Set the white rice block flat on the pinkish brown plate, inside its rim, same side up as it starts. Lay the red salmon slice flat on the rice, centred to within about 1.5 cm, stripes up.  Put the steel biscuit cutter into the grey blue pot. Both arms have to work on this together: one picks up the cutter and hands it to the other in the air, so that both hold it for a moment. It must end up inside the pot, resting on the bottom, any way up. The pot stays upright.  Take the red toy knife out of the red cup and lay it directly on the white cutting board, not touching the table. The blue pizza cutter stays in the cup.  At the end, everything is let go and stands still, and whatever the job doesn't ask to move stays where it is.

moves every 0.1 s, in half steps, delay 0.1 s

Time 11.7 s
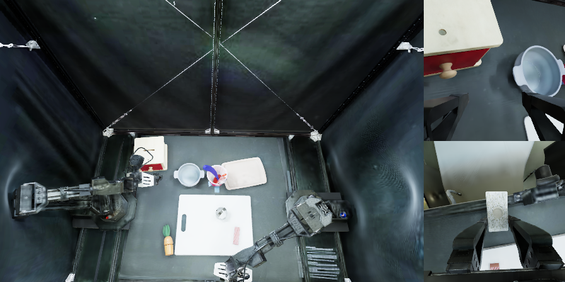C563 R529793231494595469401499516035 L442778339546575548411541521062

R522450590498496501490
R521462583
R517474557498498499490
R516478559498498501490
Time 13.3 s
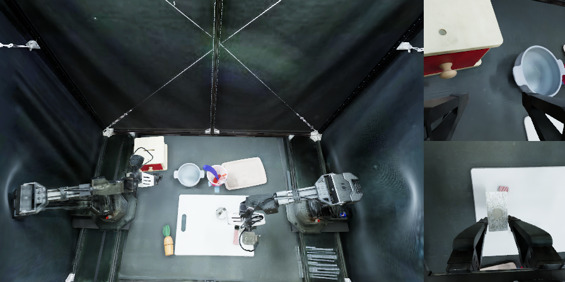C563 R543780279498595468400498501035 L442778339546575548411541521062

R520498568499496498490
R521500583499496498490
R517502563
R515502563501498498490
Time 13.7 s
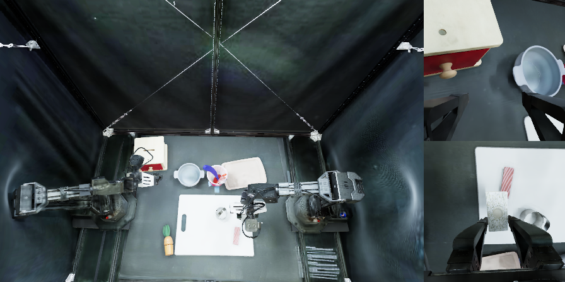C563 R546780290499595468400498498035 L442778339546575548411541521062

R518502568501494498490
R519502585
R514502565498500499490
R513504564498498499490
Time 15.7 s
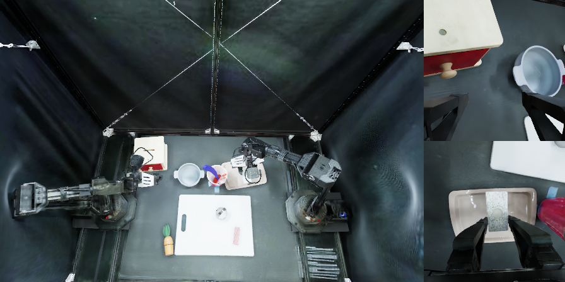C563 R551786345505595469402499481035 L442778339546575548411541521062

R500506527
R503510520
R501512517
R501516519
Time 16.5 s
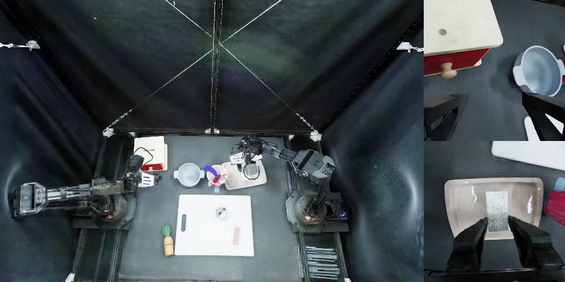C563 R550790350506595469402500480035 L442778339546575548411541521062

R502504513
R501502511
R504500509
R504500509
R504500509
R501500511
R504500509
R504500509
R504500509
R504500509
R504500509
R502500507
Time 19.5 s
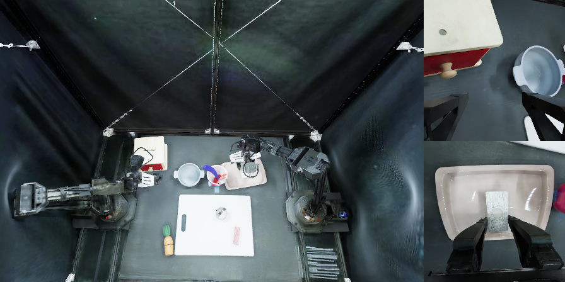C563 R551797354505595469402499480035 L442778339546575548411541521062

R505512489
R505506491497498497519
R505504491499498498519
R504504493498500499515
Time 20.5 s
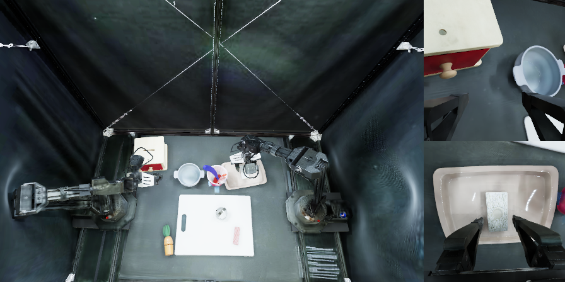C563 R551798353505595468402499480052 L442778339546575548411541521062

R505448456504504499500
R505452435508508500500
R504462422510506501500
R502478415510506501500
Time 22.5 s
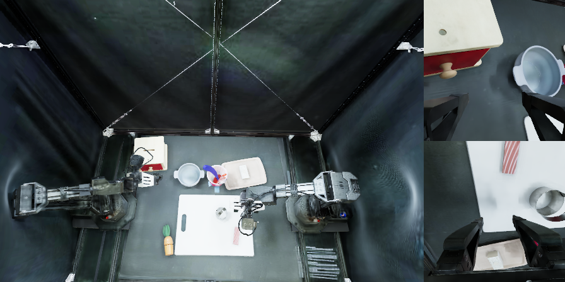C563 R547788298501599489400502505052 L442778339546575548411541521062

R480496434508508500500
R476496418508506500500
R483498437506502502500
R484500447506502500500
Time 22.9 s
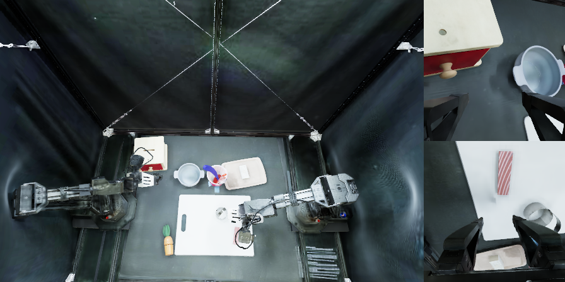C563 R544787287501600494401501511052 L442778339546575548411541521062

R481500453506504500500
R481500451506504500500
R484502454506502502500
R486500463
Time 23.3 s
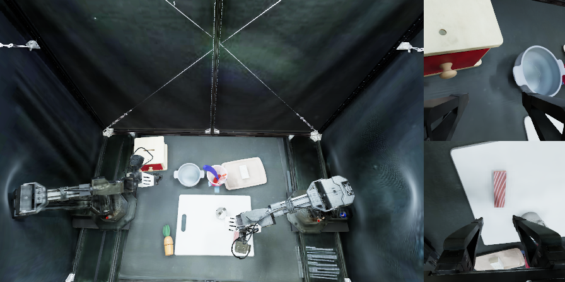C563 R541787280501600497401501514052 L442778339546575548411541521062

R491502474
R493506481502502501500
R493508481
R494510479
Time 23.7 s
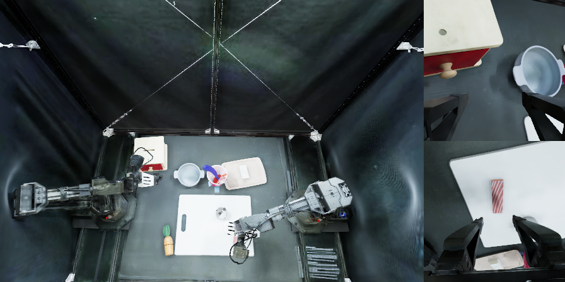C563 R540788277501600499401501516052 L442778339546575548411541521062

R494510479
R494510477
R494510479501500502500
R494506484
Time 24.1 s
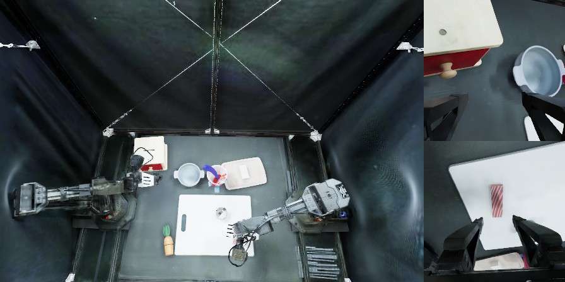C563 R539789275501600499401502516052 L442778339546575548411541521062

R497502489
R497500489
R498500491
R498500491
R498500491
R496500491
R498500491
R498500491
R498500491
R498500491
R498500491
R498500491
R499514489
R501526490
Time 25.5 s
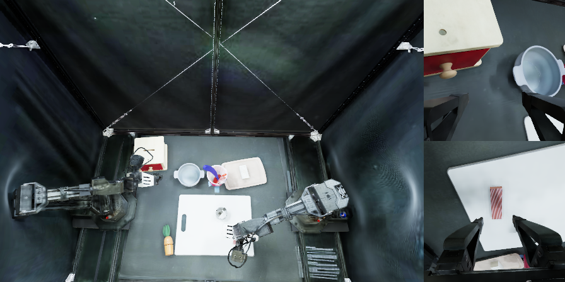C563 R538790274501600500401501516052 L442778339546575548411541521062

R503534488501496502500
R507538490
R509530492
R509526492
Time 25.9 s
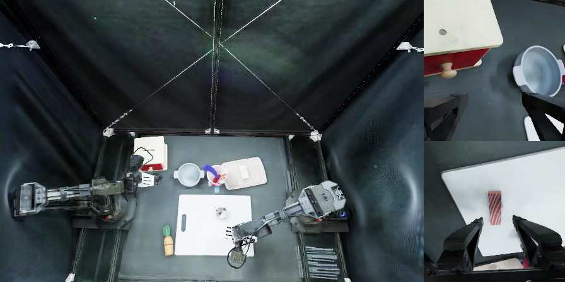C563 R538795273500600500401500516052 L442778339546575548411541521062

R510526493
R510526493
R510520493
R509520492500496500500
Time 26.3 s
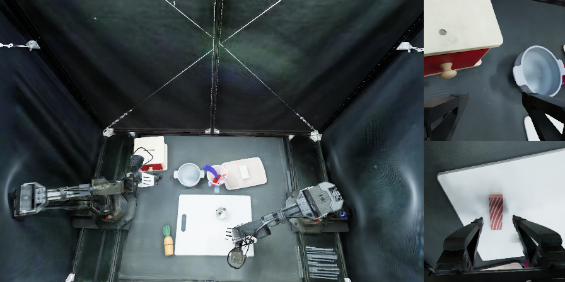C563 R538798273499600500401499516052 L442778339546575548411541521062

R510522493
R510522495
R509520492
R510516493501496498460
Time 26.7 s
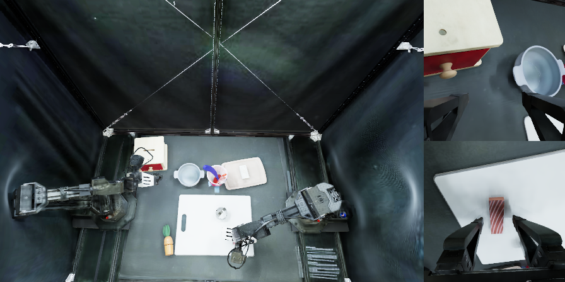C563 R538800273499600500401499515052 L442778339546575548411541521062

R510512495501496498460
R514512496501498496461
R514512496501498496477
R514510494501498496477
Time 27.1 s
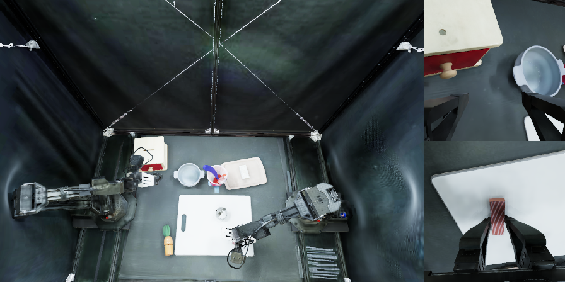C563 R537801273498600500401498515023 L442778339546575548411541521062

R514510494501498496477
R514510494
R514510494
R514512494
R514510496
R510508495
R510508495
R512510495
R510510495
R510508495
R510508495
R510508493
R510508495
R512508493
R512508495
R513488498
R514466502
R521440529501496498490
R518418553497490503490
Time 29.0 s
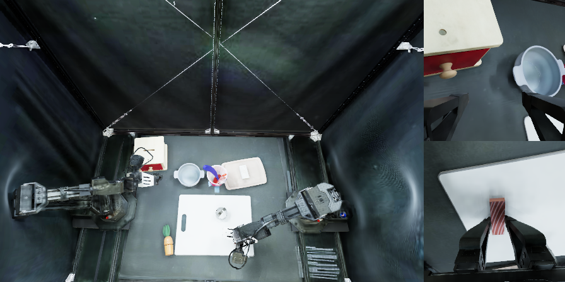C563 R540799273501600501401501513023 L442778339546575548411541521062

R516430573496490505490
R518452582499494504490
R518466580499496504490
R516474580499494504490
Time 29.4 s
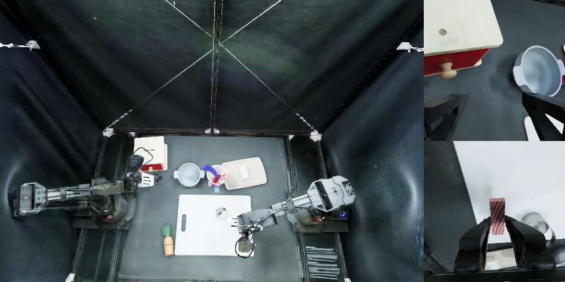C563 R544789285501600500400501506023 L442778339546575548411541521062

R516480582499494504490
R515484584499494502490
R513490583499494502490
R513494585499494502490
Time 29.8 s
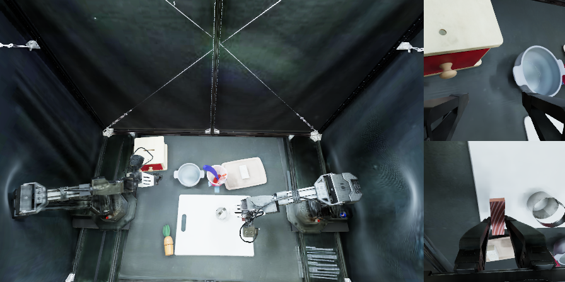C563 R547787299501600500400501499023 L442778339546575548411541521062

R511496582499496504490
R511496584499496504490
R508498586499494504490
R509498584499494502490
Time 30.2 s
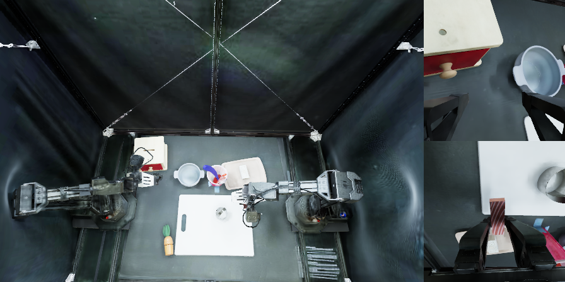C563 R549787313501600500400501494023 L442778339546575548411541521062

R509496584499494502490
R506492585499494502490
R502490586499496502490
R498484587501496502490
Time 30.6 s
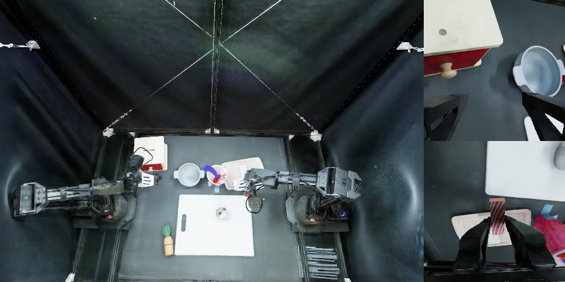C563 R551787327501600500401501488023 L442778339546575548411541521062

R494478586501494502490
R492474583501494504490
R495480559
R494484548501498502490
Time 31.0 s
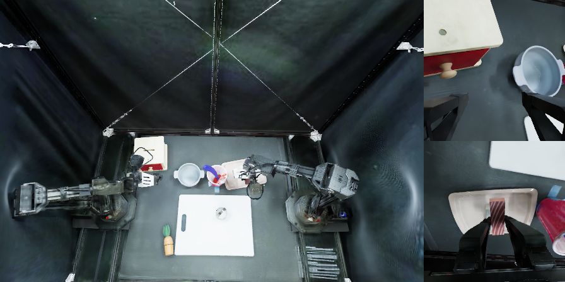C563 R552784340501600500401501483023 L442778339546575548411541521062

R492488548
R492488548501496502490
R497488547
R495488540
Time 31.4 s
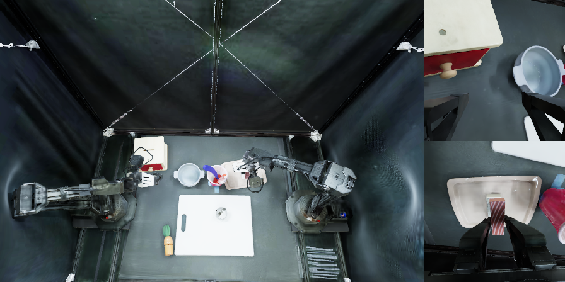C563 R551783347501600499402501480023 L442778339546575548411541521062

R494490527
R496496522
R497504518
R496508520
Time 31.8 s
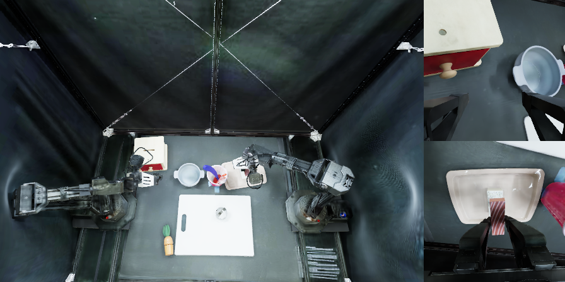C563 R551783350501600499402501480023 L442778339546575548411541521062

R496508520501500502490
R496508520
R497504518
R496498513
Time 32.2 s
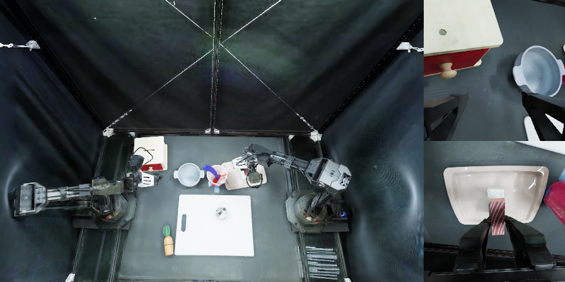C563 R551785351501600499402501479023 L442778339546575548411541521062

R497494512
R495494511
R495492511
R495494511
R495492511
R495492511
R495492511
R497494512
R495492511
R495492511
R495492511
R497494510
R497492512
R497494510
R496494507
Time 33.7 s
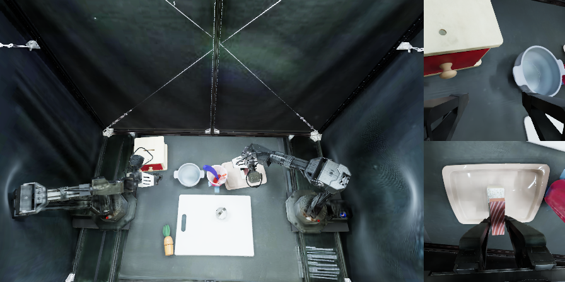C563 R551786352501600499402501479023 L442778339546575548411541521062

R498494506
R498494508
R498494508
R498494508
R498494508
R498494508
R498494506
R498494508
R499510502
R504526495
R509538492501502502490
R511542491
R509538490
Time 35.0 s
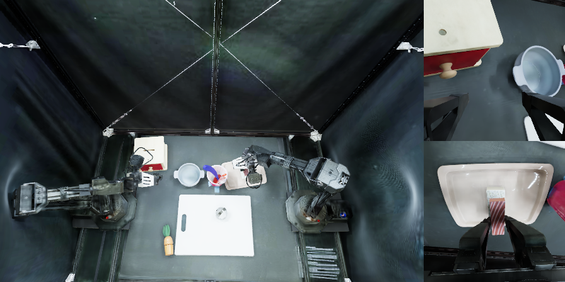C563 R551790352499600500402499480023 L442778339546575548411541521062

R509534492
R506524493
R504512495
R504506495500502500524
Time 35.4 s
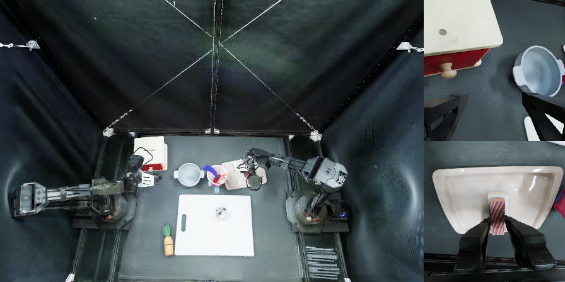C563 R552794351499600501402499480023 L442778339546575548411541521062

R504502495500502500524
R501502496500500500520
R501502496
hold
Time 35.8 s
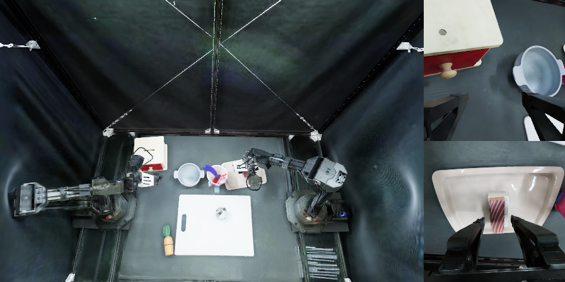C563 R552795351499600501402499480046 L442778339546575548411541521062

R501502496
R501502496
R500478492
R500454487498502499500
R491442474490512505500
R483444464483524510500
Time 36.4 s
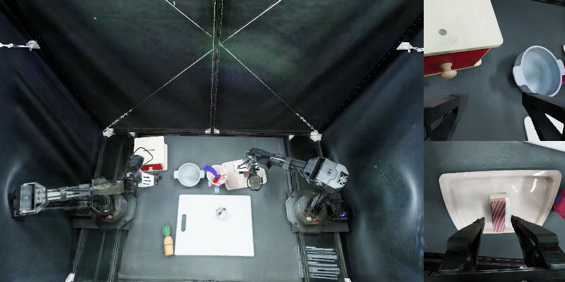C563 R553792350501600498402500482046 L442778339546575548411541521062

R481466453478530510500
R478480446476532512500
R478486441474534511500
R479488436474534511500
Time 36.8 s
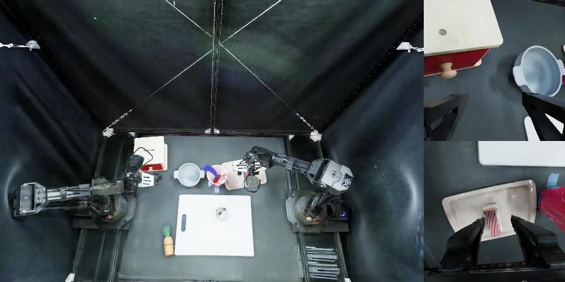C563 R550787342494599485400494499046 L442778339546575548411541521062

R480488432472534511500
R480486432472534511500
R480482434472534511500
R480480434472534511500
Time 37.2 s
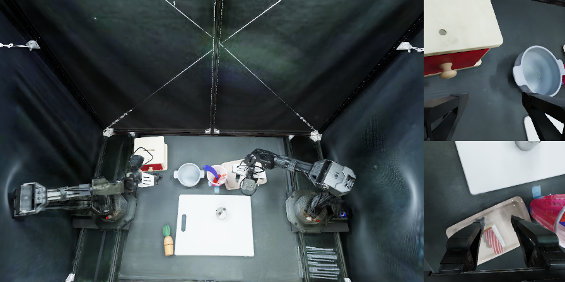C563 R546786331484594471403490521046 L442778339546575548411541521062

R477480435472534511500
R473478434472534509500
R470478439472534509500
R467476440472534511500
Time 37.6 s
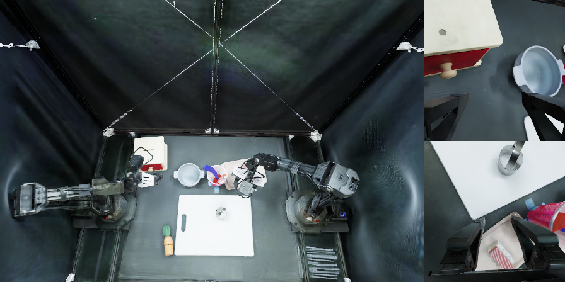C563 R542783320472587460410491542046 L442778339546575548411541521062

R462476445470534510500
R460478453472532509500
R470484466481524507500
R475488472484520506500
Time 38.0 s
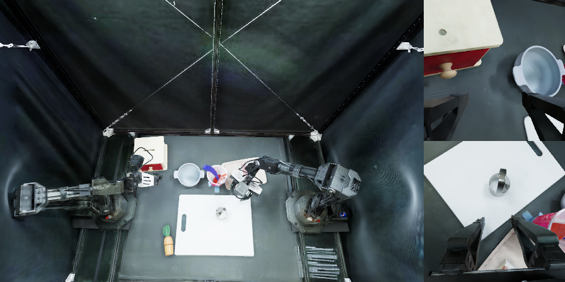C563 R536780312460579453420495559046 L442778339546575548411541521062

R478492477486518504500
R478492477486518504500
R483494480489514503500
R488498484491510502500
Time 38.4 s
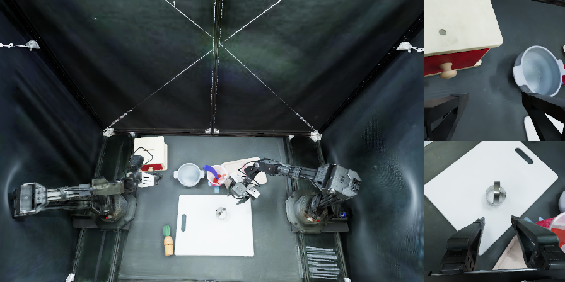C563 R532778309453574451426497567046 L442778339546575548411541521062

R489504486493506502500
R490508485496506501500
R490510485496506499500
R492508485496504499500
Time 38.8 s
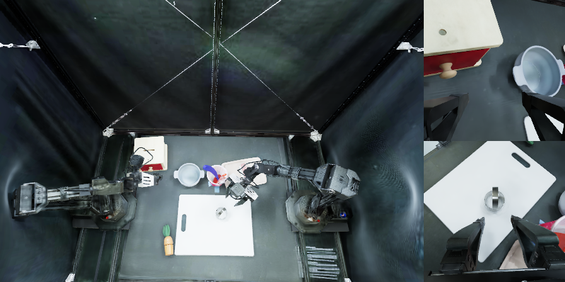C563 R530779307450572451429498570046 L442778339546575548411541521062

R495506490
R498504493
R500502494
R502502494
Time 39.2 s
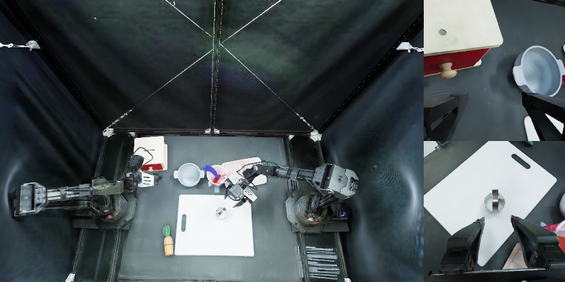C563 R529779306450571451429499571046 L442778339546575548411541521062

R502502494
R501502496
R502502494
R501502496
R502502494
R501502496
R501502496
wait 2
R501502496
hold
R501502496
hold
R496508493
R490518483
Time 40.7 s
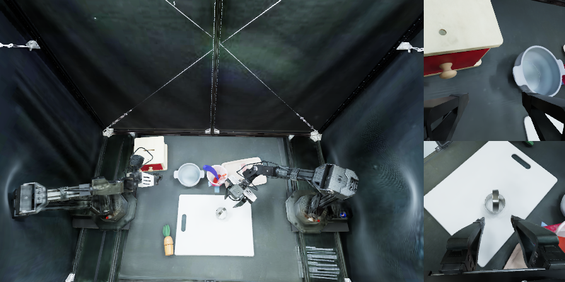C563 R529780305449571451430499571046 L442778339546575548411541521062

R487524480
R487526480
R494518486
R494514486498498499500
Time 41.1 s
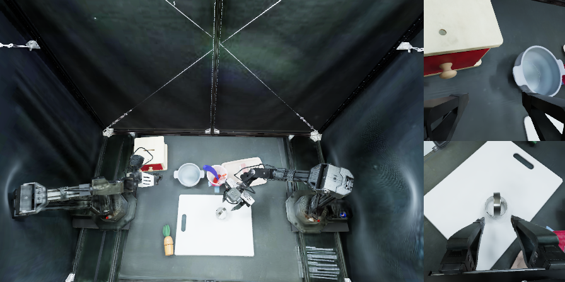C563 R526784303450571451430500571046 L442778339546575548411541521062

R493514488
R493514490
R492508493
R492508493
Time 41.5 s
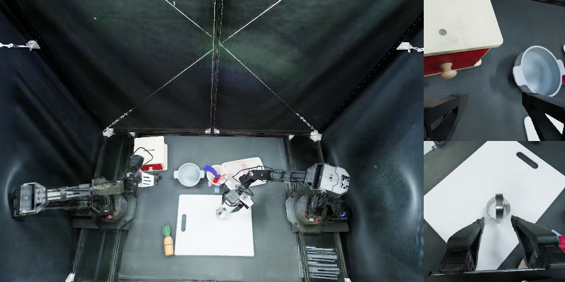C563 R526786301451571450429501571046 L442778339546575548411541521062

R490508491
R490508491
R490508491
R493504494499500502460
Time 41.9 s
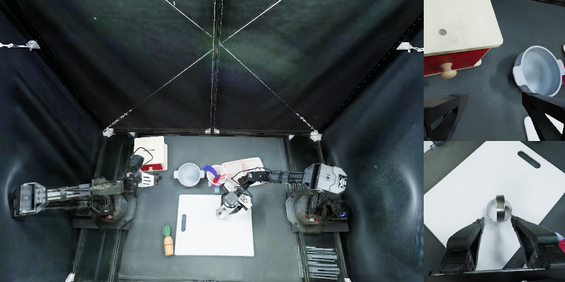C563 R525788299451571450430501571046 L442778339546575548411541521062

R495498496499500502460
R496496499499500502468
R498496499499500502487
R498498499500498500488
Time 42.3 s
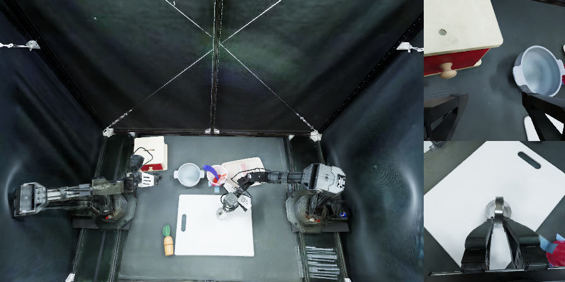C563 R524789299450571450430501571013 L442778339546575548411541521062

R498498499500498500488
hold
hold
hold
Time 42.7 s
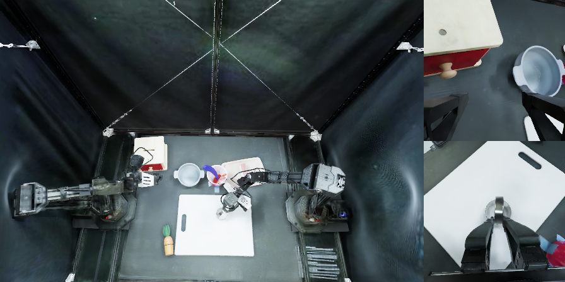C563 R524789298451571449429501571013 L442778339546575548411541521062

hold
R498498501
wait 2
R498496501
R498498501
R498496501
hold
R499476498 L513484491502504501500
R495454494 L525468485504508501500
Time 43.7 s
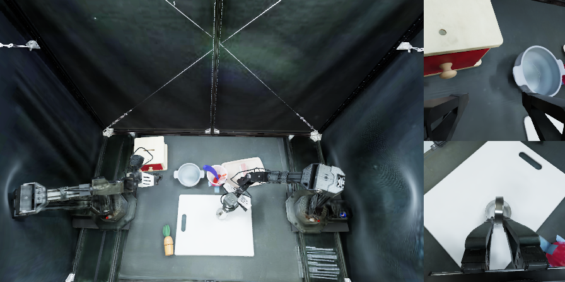C563 R524789299451571449429502570013 L442778338546575548411541521062

R489440480501512504490 L549464468506520500500
R483442466503522505490 L564470460510526501500
R487456465503522503490 L561478464510526501500
R491470458501524502490 L565480463510528501500
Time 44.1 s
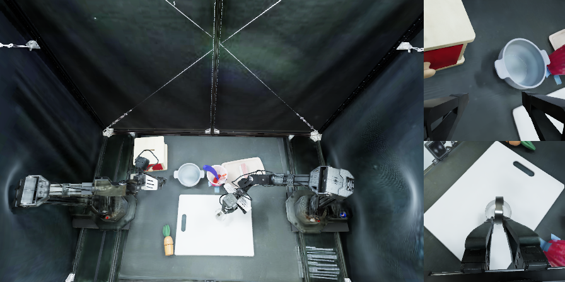C563 R522781295447571454435502576013 L450774333550574545414538533062

R495478455501528502490 L570482460510528501500
R495480455501526502490 L568482459510526501500
R506468464503526503490 L569480458511528499494
R517458478503530503490 L573478457511530499494
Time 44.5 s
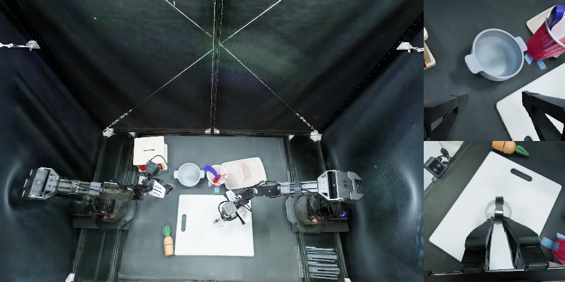C563 R521777287440571463449502586013 L460772327555573541419533549061

R521454485503526503490 L571478458509528498500
R527452493505526504490 L571476458511530499500
R534454499505526504490 L572474454511530499500
R530456503507522504490 L569474456511528499500
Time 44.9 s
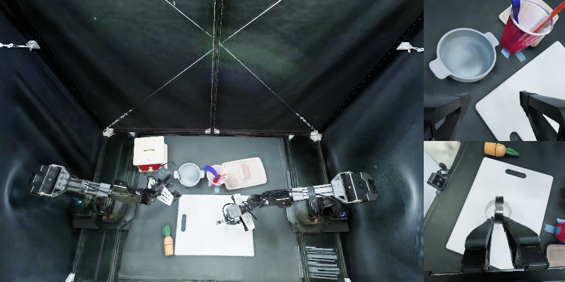C563 R525770284435571474466504594013 L471770320560572535428528564057

R534458504509522505490 L569472456511528499500
R542464506510524503490 L574470455511532499500
R541466504509520505490 L567470457509528498500
R539480503509516505490 L567468455507528498494
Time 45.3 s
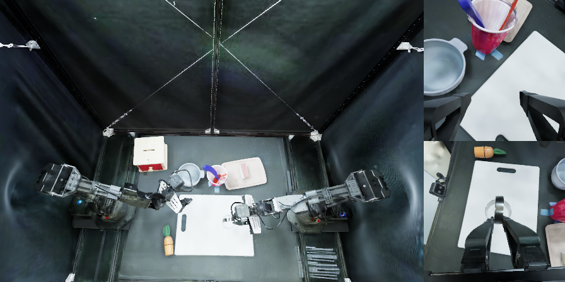C563 R531763284432572486485504599013 L483768313564571529441521578057

R541496504510516503490 L572464452509530498494
R536502498508514502490 L565466455507528498500
R530506498508510502490 L566462453507528498500
R523510500506508502490 L569458449507528498500
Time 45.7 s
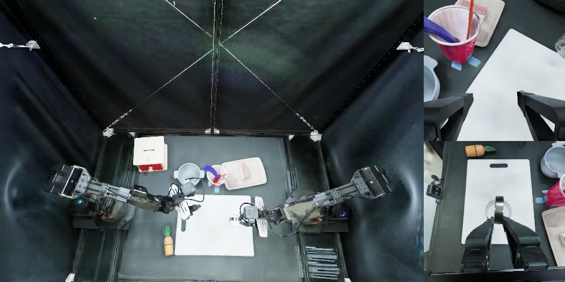C563 R538761284430572496497502600013 L494766306566571522455514588051

R516512501506506502490 L564458452506526495500
R508508500 L562456451506526495500
R504504499 L563452448505528497500
L559450448505526497500
